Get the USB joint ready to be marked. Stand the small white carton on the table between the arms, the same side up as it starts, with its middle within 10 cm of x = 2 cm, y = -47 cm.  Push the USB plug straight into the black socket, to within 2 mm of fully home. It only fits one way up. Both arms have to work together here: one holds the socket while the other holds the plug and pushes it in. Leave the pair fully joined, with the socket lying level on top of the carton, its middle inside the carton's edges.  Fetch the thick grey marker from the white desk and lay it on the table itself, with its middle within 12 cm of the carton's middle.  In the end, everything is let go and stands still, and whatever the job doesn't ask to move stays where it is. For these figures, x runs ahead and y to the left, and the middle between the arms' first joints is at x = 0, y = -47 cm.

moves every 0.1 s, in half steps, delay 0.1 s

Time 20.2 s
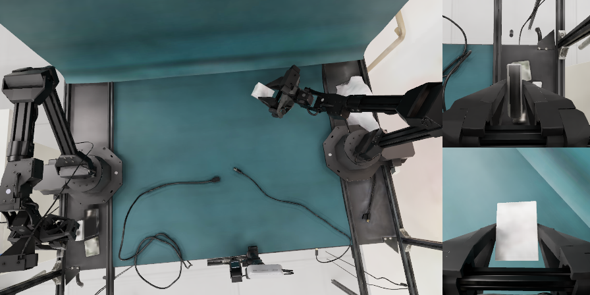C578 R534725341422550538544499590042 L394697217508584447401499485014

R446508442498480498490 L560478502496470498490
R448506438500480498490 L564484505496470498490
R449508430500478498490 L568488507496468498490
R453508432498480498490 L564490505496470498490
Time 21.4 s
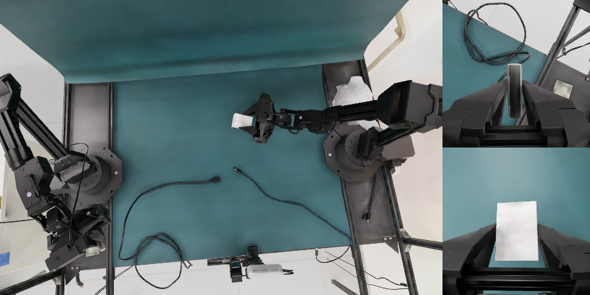C578 R518731317419556517520499598042 L418698220529584454416499446014

R486496477500494502490 L518500501498494498490
R486496477500492502490 L518502503500494500490
R486494477502492502490 L518504503500494500490
R488494477502494500490 L516504503500494498490
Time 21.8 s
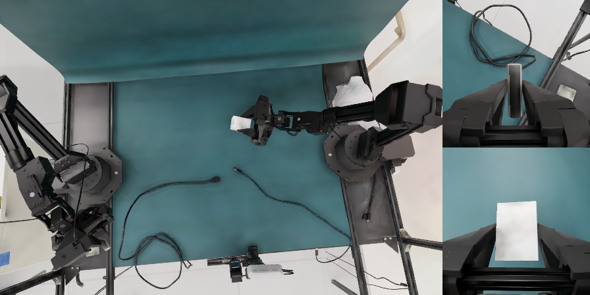C578 R516732315418556515517499598042 L421698221531584455419499442014

R489494481 L510500501
R493492485 L506500500
R495492490
R495492492
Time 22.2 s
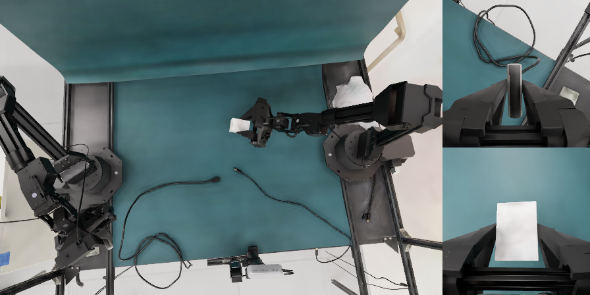C578 R516732314419557514517499599042 L422699221532584456419499441014

R495492492
R495492492
R495492492
R495492492
R495492492
R495492492
R494492494
R496492498
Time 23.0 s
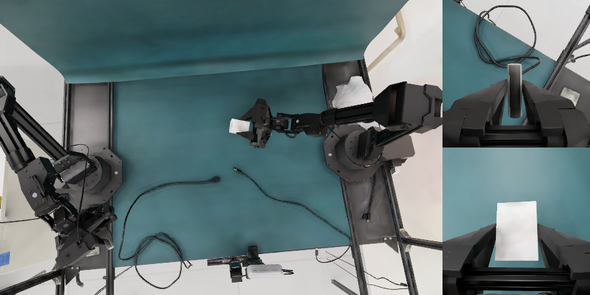C578 R515732312419556514516499599042 L423699221533584456420500441014

R498494500
R498494500
R498494500
R498494500
R498494500
R498494500
R498494500
R498494500
R498494500
R500496500
R500496500
R500496500
R500496500
R500496500 L516504505500492502490
L531508510500486502490
L552516524500476500490
